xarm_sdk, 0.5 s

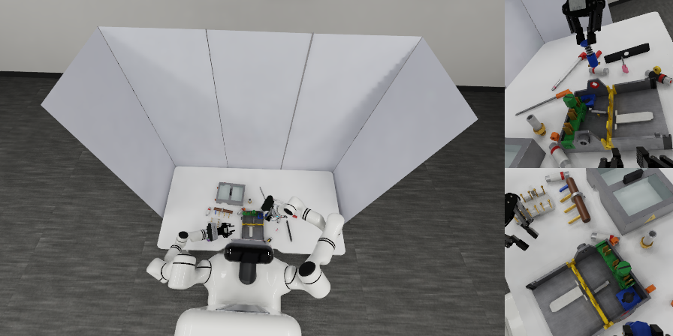R 366 -95 151, 16 30 -94, 89 -45 0, 24. L 289 119 87, 37 -75 -55, -92 -23 -31, 24. Camera -82 -11 1504, 50 2 -87, 6 -100 1
right.set_servo_cartesian([365.8, -95.1, 151.0, 179.8, -19.6, 63.1])
right.set_gripper_position(339)
left.set_servo_cartesian([289.1, 119.0, 86.7, -150.9, -50.9, -99.5])
left.set_gripper_position(332)

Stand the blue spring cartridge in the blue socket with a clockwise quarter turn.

right.set_servo_cartesian([401.6, -58.1, 125.4, 180.0, -19.6, 62.3])
right.set_gripper_position(169)
left.set_servo_cartesian([289.3, 118.9, 86.9, -150.8, -50.9, -99.5])
left.set_gripper_position(321)
